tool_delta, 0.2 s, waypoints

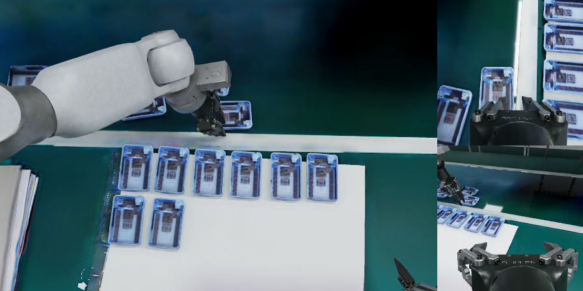R 338 840 130, -20 60 78, 97 1 25, 102. L 10 999 413, 34 94 1, 4 0 -100, 28. Camera 1020, 0 94 35, 100 0 0

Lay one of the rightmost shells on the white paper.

L499498504500500501472
